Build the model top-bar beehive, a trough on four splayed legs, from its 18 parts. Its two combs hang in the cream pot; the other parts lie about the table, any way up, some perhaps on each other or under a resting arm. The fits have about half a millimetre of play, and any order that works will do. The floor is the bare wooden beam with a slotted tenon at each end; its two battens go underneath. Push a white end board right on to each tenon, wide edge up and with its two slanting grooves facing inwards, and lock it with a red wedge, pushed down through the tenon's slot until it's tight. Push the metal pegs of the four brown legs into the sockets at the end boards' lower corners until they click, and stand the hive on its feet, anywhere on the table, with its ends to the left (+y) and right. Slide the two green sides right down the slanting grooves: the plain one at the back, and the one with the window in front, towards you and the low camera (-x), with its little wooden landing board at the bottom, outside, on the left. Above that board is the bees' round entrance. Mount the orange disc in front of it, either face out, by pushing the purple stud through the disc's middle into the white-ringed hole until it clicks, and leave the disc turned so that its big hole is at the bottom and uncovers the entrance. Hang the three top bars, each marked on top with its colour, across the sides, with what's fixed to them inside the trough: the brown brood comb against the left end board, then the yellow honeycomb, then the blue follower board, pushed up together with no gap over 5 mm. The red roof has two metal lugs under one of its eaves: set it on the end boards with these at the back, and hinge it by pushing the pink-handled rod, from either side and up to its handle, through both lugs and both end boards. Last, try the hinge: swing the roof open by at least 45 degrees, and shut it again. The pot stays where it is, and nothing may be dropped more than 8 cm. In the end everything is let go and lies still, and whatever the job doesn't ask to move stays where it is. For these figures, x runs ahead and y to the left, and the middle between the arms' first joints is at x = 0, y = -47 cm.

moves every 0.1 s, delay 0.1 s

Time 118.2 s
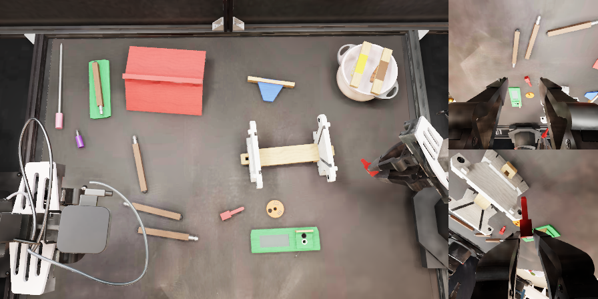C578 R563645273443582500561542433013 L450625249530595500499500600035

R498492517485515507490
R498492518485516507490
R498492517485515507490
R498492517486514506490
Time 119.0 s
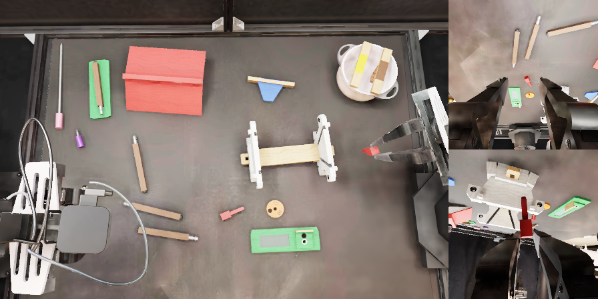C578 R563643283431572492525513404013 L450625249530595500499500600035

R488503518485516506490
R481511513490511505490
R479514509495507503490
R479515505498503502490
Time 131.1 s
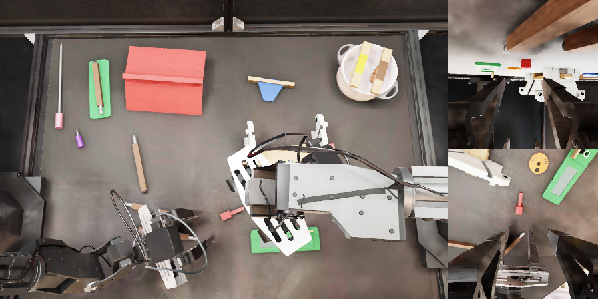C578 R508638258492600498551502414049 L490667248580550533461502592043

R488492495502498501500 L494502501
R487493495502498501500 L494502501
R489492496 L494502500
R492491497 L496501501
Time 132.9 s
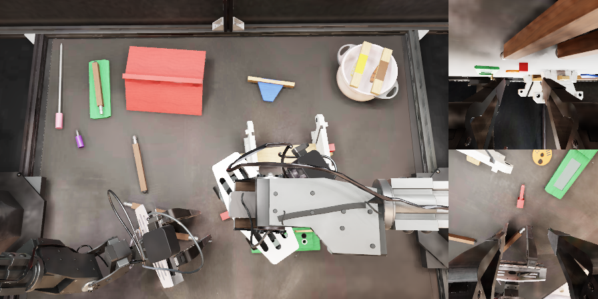C578 R504637256493600500553504415049 L488668248580551533461501592043

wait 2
L503500501
L505502502
L507502503
L508504504
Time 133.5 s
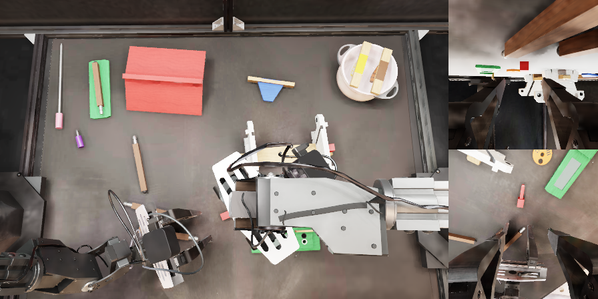C578 R504637256493600500553504415049 L489667248580550532462501593043

L509505506
L508507506
L509507506
L509507506
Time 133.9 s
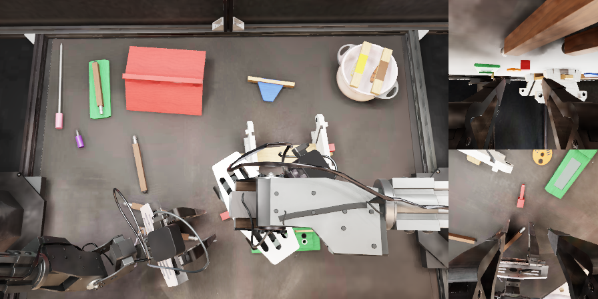C578 R504637256493600500553504415049 L491668249581550532462502593043

L508506506
L509506505
L508509506
L508508505
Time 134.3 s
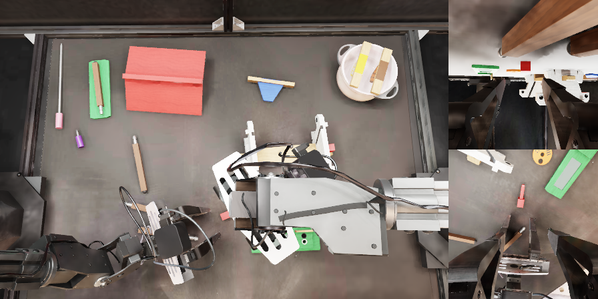C578 R504637256493600500553504415049 L494669250581550532462501593043

L508508505
L508509506
L508508505
L507507506
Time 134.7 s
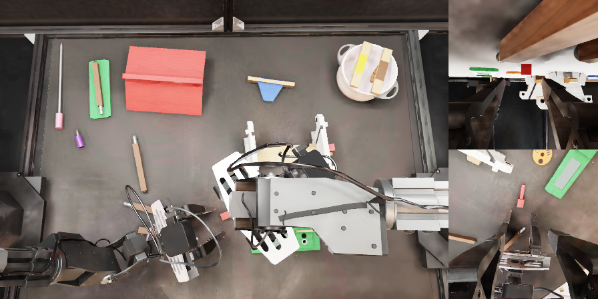C578 R504637256493600500553504415049 L496670250581550532462501593043

L507507505
L505507505
L504507504
L503507504
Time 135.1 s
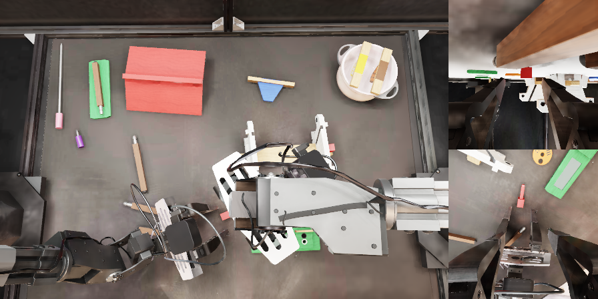C578 R504637256493600500553504415049 L497671251581550532462501593043

L502507503
L502507504
L502507504
L502507504
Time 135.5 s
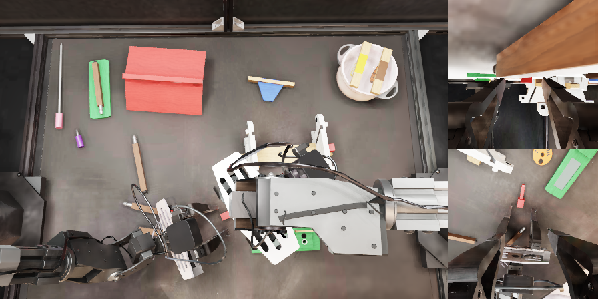C578 R504637256493600500553504415049 L497673251580550532463502593043

L502507504
L503506503
L502507504
L502507504
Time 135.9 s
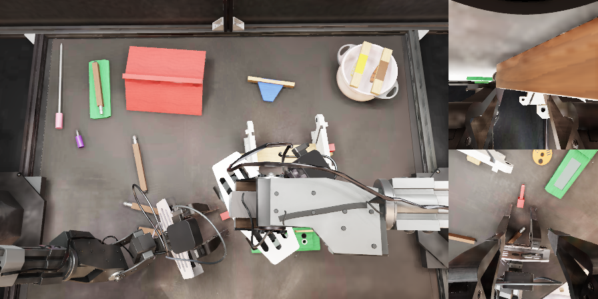C578 R504637256493600500553504415049 L497674251580550532462502593043

L501508504
L501507504
L501506504
L501505504
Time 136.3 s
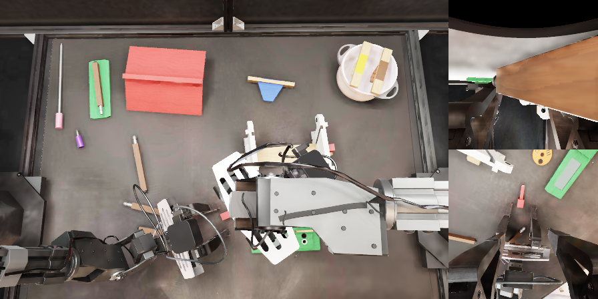C578 R504637256493600500553504415049 L497674251581549532463502593043

L500507504
L501506503
L500505502
L500500500500500500500
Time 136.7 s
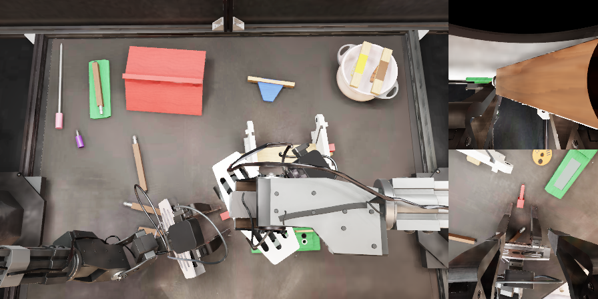C578 R504637256493600500553504415049 L498674251581549532462502593043

L500500500
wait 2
L500500500500500500460
L500501500500500500460
L499501498500500501471
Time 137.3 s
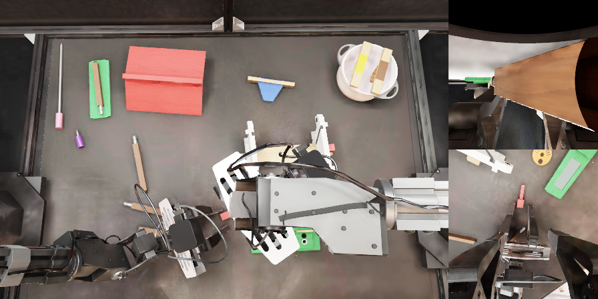C578 R504637256493600500553504415049 L498674252581549533462502592013

L500501498500501500487
L500501498500501500487
L499501499500501500487
hold
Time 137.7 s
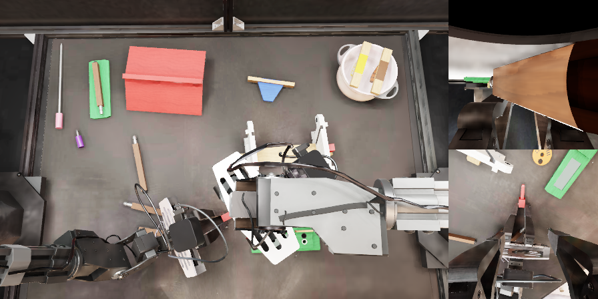C578 R504637256493600500553504415049 L498674251581549532462502593013

hold
hold
L498502500
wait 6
R501501502502495500496
R503503504504489499500
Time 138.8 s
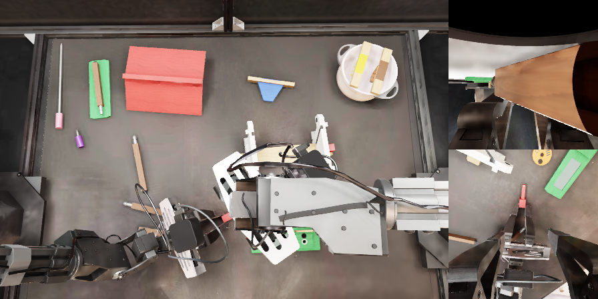C578 R504637256493600501554504416049 L498674251581549532463502593013

R505503505507484499500
R506503505508481499500
R506503504508480499500
R507503505509480498500
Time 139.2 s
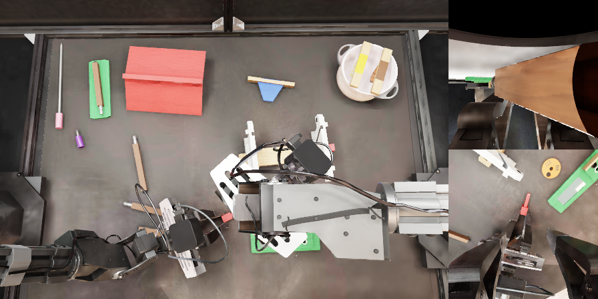C578 R506638258494600508571510430046 L498674251581549532463502593013

R507503505509480498500
R507503506509480498500
R506503505509480499500
R506502506509480499500
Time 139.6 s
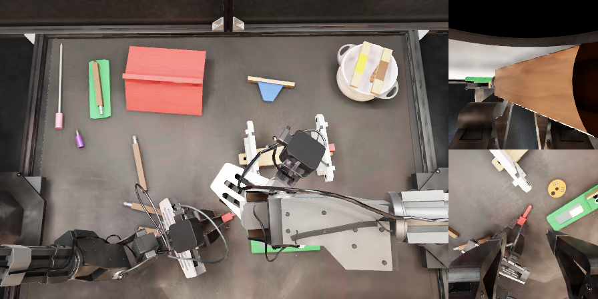C578 R508640260493598516586514450046 L498674251581549532463502593013

R506503506509479499500
R507503505509479499500
R506502505509480499500 L501484500499499500490
R505502505509481499500 L501470500498499500490
